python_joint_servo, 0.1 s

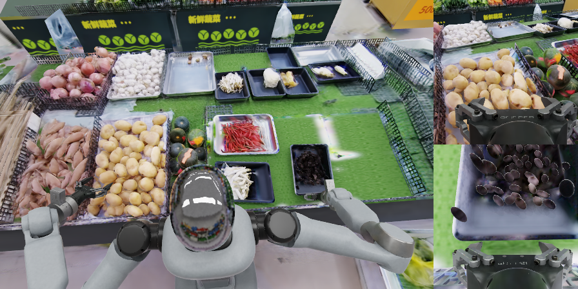R joints -148 15 67 92 75 -24 -8, 256 -599 -59, 36 0 -93, -3 -100 -1, 102. L joints 142 -53 -113 -121 -53 35 51, 297 474 285, 76 -29 -58, -35 -94 1, 102. Camera -145 -23 1237, 53 -3 -85, -7 -100 -1
right.servo_j([-2.588, 0.256, 1.170, 1.606, 1.303, -0.418, -0.131])
right.gripper.move(0.102)
left.servo_j([2.487, -0.932, -1.981, -2.107, -0.924, 0.608, 0.897])
left.gripper.move(0.102)

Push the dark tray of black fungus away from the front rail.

right.servo_j([-2.594, 0.201, 1.158, 1.585, 1.345, -0.410, -0.115])
